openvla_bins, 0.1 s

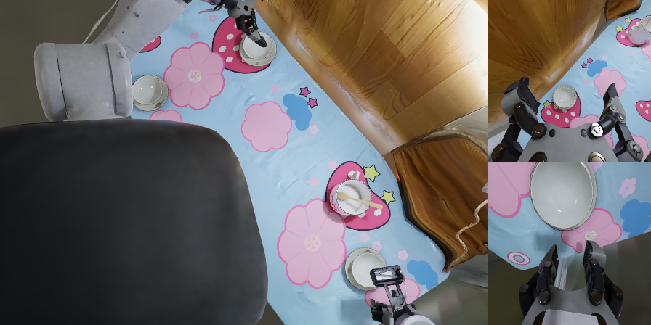R 357 358 923, -2 -2 100, 99 -16 2, 51. L 67 -346 875, 79 23 57, -17 97 -16, 121. Camera 1034, 0 -17 -99

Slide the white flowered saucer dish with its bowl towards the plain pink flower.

128 129 128 127 128 128 104 128 128 128 128 128 128 255
